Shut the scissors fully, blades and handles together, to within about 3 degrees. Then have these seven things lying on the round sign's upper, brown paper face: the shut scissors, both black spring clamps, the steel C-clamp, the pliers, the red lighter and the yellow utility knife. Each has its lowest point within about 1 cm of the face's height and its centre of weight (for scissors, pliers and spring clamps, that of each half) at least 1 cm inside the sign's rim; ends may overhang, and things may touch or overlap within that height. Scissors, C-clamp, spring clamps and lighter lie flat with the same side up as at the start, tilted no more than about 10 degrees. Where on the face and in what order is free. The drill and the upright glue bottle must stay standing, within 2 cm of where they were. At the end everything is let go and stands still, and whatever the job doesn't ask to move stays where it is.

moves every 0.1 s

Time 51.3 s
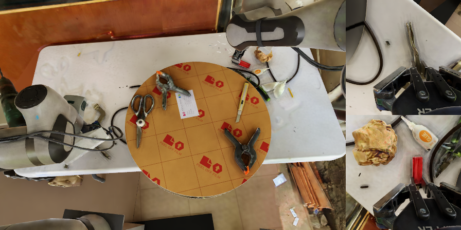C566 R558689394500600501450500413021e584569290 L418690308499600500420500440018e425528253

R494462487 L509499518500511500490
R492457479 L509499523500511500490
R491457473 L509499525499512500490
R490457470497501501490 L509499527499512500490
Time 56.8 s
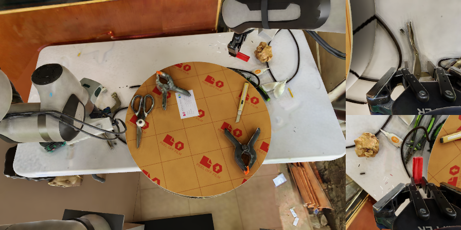C566 R548662382499600499445498417021e581550276 L424689322499600501407499464048e426530259

R490500467501507499490 L501490499
R489498464501508499490 L500481500498504500500
R489498463501509500490 L499473501497507500500
R489499462501510500490 L497472503495513500500
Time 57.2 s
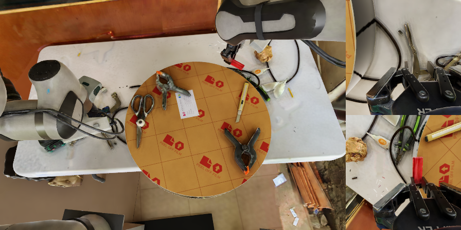C566 R543663374499600499438498421021e579547273 L424685322499600499405499469048e426529255

R489500461501511499490 L496474506493518500500
R491502465501508499490 L493481510492521500500
R493504469501505499490 L490488514491522500500
R496505473 L485495519491522500500
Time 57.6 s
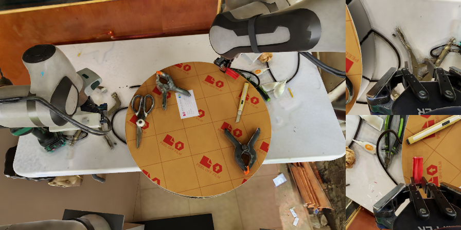C566 R539665367500600498433499426021e577544270 L423679323498600493400497491048e427528250

R497507475 L480499522490522501500
R500506480 L477504524490523501500
R502505484 L476509525489523501500
R503503488 L477512524490522501500
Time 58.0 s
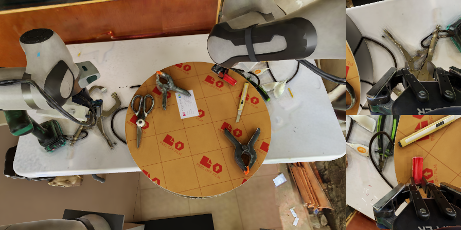C566 R537669363499600498432498427021e577544269 L418676328496599487401497515048e426529253

R504501490 L479513522490520502500
R504501491 L481512519491516502500
R504500492 L483511517492514502500
R504500492 L485509515493512502500
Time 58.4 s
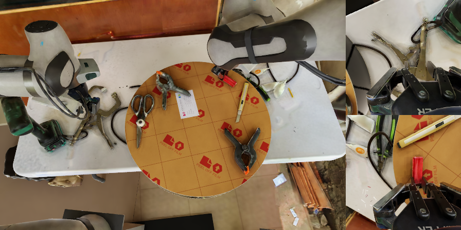C566 R537669363499600498432498427021e577544269 L415678332492598483405498532048e425531259

R504500493 L485509514494511502500
R504500493 L486508512494509502500
R504500493 L486508511494508501500
R504501493 L486508511494508501500
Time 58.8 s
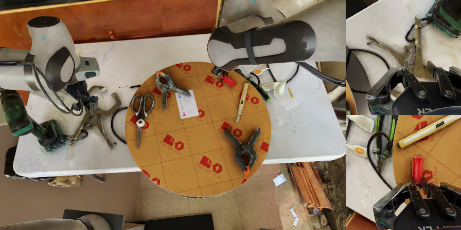C566 R537670363499600498432498427021e577544269 L413678334490598481409499541048e424532262

R504500493 L487508510495506502500
R504498494 L489508508496503502500
R503496496 L491509506497502502500
R503496497 L492508505497501502500
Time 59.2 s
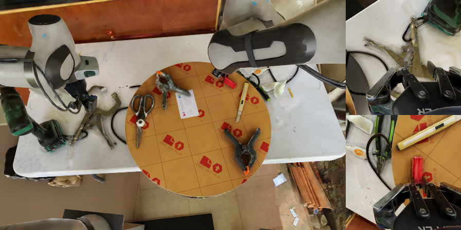C566 R537671362499600499432499427021e577543269 L412678335489597480410500544048e424532263

R502496497 L492508505497501502500
R502497498 L492508505497500502500
L494507505
L496506504
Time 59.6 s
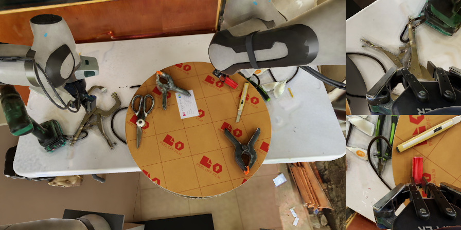C566 R538669361500600499432500427021e577542267 L410679336488597478411499545048e424533266

L498504503
R499502501
R499502501
R499501501 L501497499
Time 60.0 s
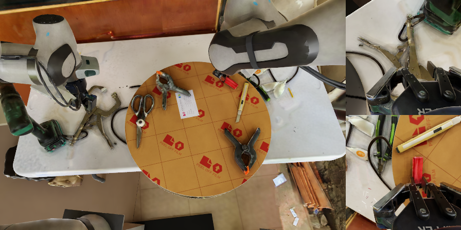C566 R538669361500600500432500427021e577542267 L410681337488597477411499545048e423534268

L501497498
L501497498
L501497498
L501497498
L501497498
L501497498
L501497498
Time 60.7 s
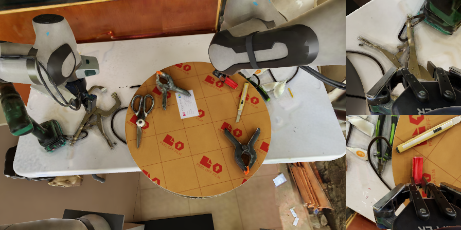C566 R538669361500600500432500427021e577542267 L410680337488597477410499544048e423534268

L501498498
L501499497
L501500497
L501500498
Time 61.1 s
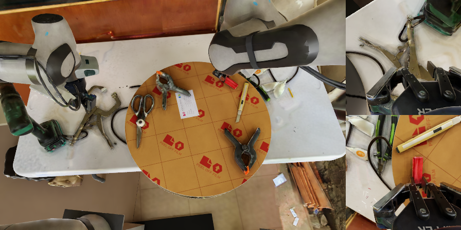C566 R538669361500600500432500427021e577542267 L410680337488597477410499544048e423534267

hold
hold
hold
hold
R499501501500500500514 L501504500500502499500
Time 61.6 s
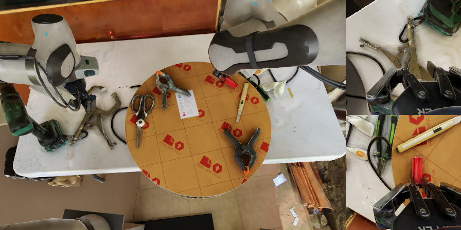C566 R538670361500600499432500427021e577542267 L410680336488597477410499544048e423534267

R499501501500500500509 L502508499500504499500
R500500501500500500509 L501514497500504499500
R500500502 L500520497501504499500
L499523498501503499500
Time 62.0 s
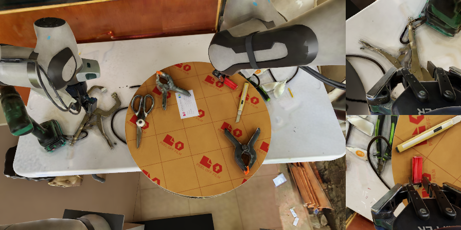C566 R538670361500600500432500427030e577542267 L410681334487596477411499546048e423534267

L498525499
R500496500 L497524501
R500492499 L496522502
R501488499 L495520503
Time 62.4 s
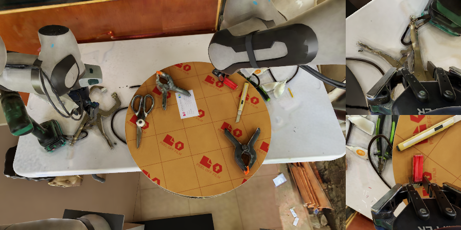C566 R538669362500600500432500427030e577542268 L411686333487597477412499548048e423535269

R502484499500500500500 L494517504
R507478500498502501500 L495515504
R511472500497504502500 L495514504
R517469501496506504500 L495512504
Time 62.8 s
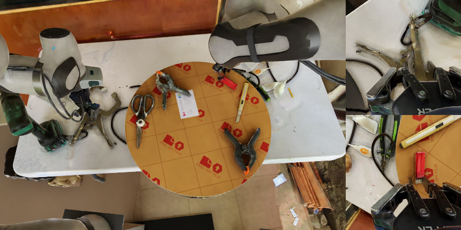C566 R538667364499600500431500428030e577542267 L410687333487597477412499548048e423535270

R521470503495507505500 L495511504
R527477506495507506500 L495510504
R531485509494506506500 L496510504
R531495510494506507500 L496510504
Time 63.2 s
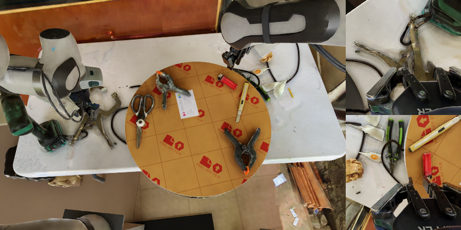C566 R547660368496600497423495436030e580542267 L410688333487597478412499548048e423536271

R529504512494506508500 L496509504
R524516513494506509500 L497507503500500500460
R521524514493506509500 L498504503500500500460
R517529512494505509500 L500501504500500500460
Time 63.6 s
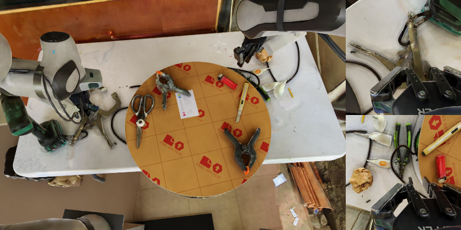C566 R555663372491599495419490443030e583545270 L409690333487597478412499548032e422537273

R514529512494504509500 L500499503500500500468
R507519508496502507500 L501499503500500500468
R505515507497502507500 L501499503500500500468
R503511505497501506500 L501499503
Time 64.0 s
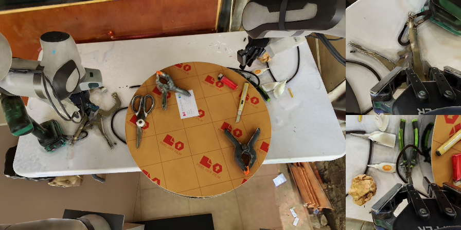C566 R559673375487599491416484449030e586551277 L409690333487597478412499548032e422537273

R503510504498501506500 L501499502
R503507503498501506500
R502506502498501506500
R502505502498500506500
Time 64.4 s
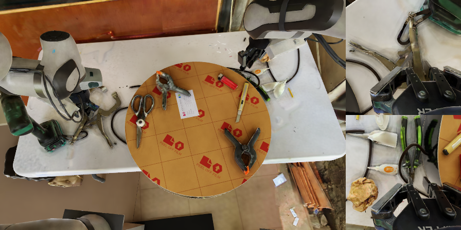C566 R561677376485598490415482451030e587554279 L409690334487597478412499548032e422537273

R502504502499500506500
R501502502499500505500
R501502502499500505500
R501503502499500505500
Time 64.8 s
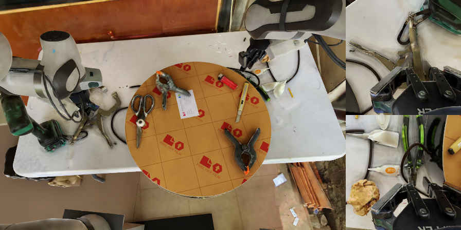C566 R562679377484598489414481453030e588555281 L409690334487597478412499548032e422537273

R501503502499500505500
R500501501499499505500
R499499500499499505500
R499497500500499505500
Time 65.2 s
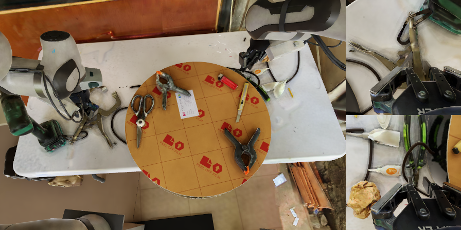C566 R562680378483598489414480453030e588557282 L409690334487597478412499548032e422537273

R499496499500499505500
R499495499500499505500
R500496499500498504500
R499496499
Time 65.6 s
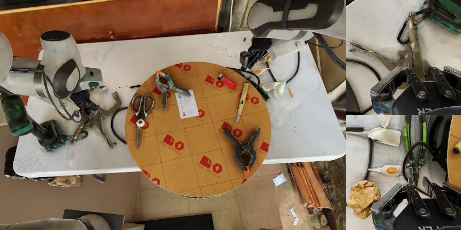C566 R562680378480597489415478453030e589557282 L409690334487597478412499548032e422537273

R498497498
R497497497
R497498497
R499499498
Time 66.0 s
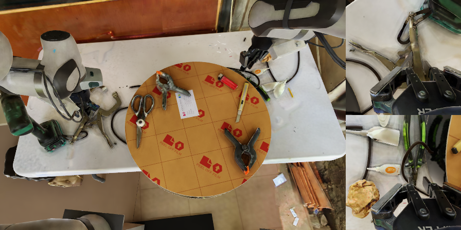C566 R562680378479597489416476452030e589557282 L409690334487597478412499548032e422537273

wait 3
R500506499 L500496499
R498512498 L501493499
R497519497 L501490498
R496526496 L501487498
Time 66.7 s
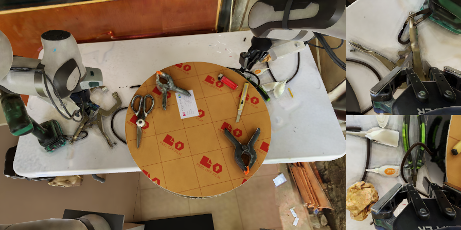C566 R561680377479597488416476452030e589557282 L409690334487597478412499548032e422537273

R495527497 L502483498
R495526499 L502479498
R496521501 L504472499
R496517502 L505468499
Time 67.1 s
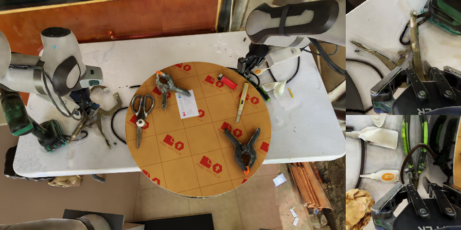C566 R561686375478597487416474453030e590559284 L410687333487596476412500548032e423536271

R497514502 L505464499
R497512502502499498500 L505463498
R497510502502499498500 L506462497
R498509503502499498500 L507462495
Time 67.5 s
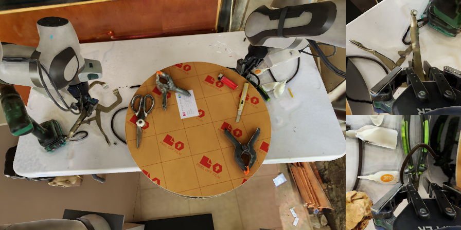C566 R560688375477596486416474453030e590560284 L412679334486596476412499547032e424533265

R499508503502500498500 L508462494
R499508503502500498500 L508462493
R500508502502500498500 L508462493
R501506501 L508462493
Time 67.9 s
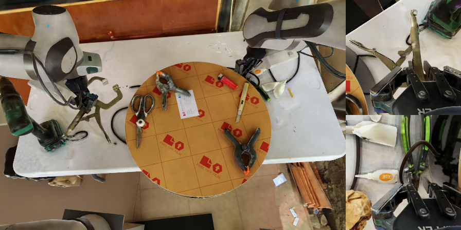C566 R559689376477597488416474452030e589561284 L414672333486596476412499547032e426530259

R502504500501500498470 L508463494502501498490
R503501500500500498470 L508465494502502498490
R503500500500500498471 L507466495502502498490
R502499500500500499480 L506469496503502499490
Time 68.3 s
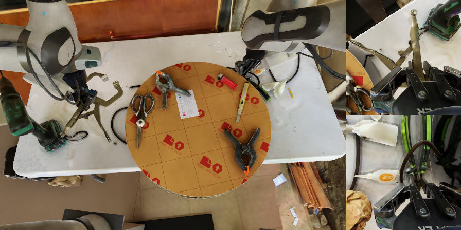C566 R559690376479597488416476452020e589561285 L417663332486596475412499547032e427528252

R502499500500500499480 L504474497503501499490
R502499500500500499480 L504477497503501498490
R502499500 L503480497502501498490
R502499500 L502482498
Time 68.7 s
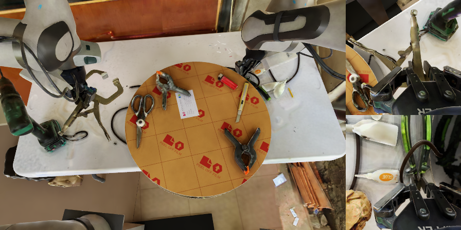C566 R559690376479597488416476451020e589561285 L419658331486596476412499547032e428527248

R502499500 L502483498502501498490
R502499500 L502482499503501498490
R502499500 L502484500503501498490
R502499500 L502483500503501498490
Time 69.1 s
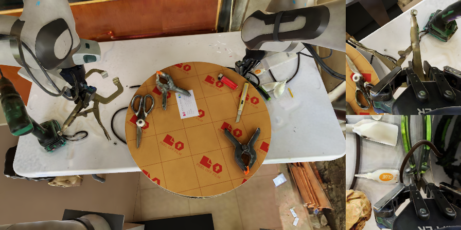C566 R559690376479597488416476451020e589561285 L420656330486596476412499547032e428527246

R502499500 L502483500502501498490
R502499500 L501485500
R502499500 L500487501502501498490
R502499500 L500488502503501498490
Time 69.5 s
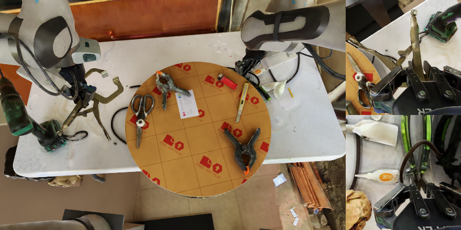C566 R559690376479597489416476452020e589561285 L420654330486596475412500547032e428527244

R502499500 L500489502503501498490
R502499500 L499490502
R502499500 L498493501
R502499500 L497497499
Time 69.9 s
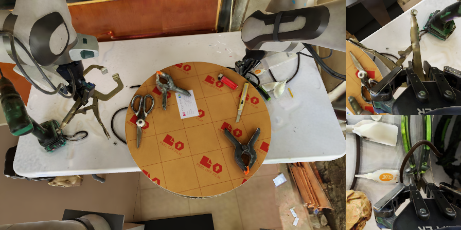C566 R559690376479597489416476452020e589561285 L421651331487597478412499548032e428526242

R502499500 L497501498
R502499500 L497503498
L498503499
L499502501
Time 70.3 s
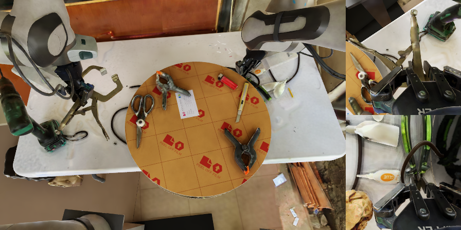C566 R560690376480597489416477452020e589561285 L420651330488597477412500548032e428526241

L499501502
R498499499 L500501503
R498499499 L500501503
R497497500501499502490 L507499500500502500490
R496494500502497503490 L513497498500503500490
R494492502504494505490 L527494493500506501490
